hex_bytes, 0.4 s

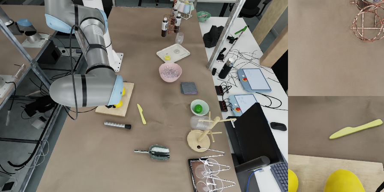R -226 970 624, 57 82 -5, -9 0 -100, 88. L 139 814 1923, -7 100 4, 5 4 -100, 88. Camera 1026, -1 82 58, 100 1 0

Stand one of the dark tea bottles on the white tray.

A098005CB80678C80D016800800800800800800000
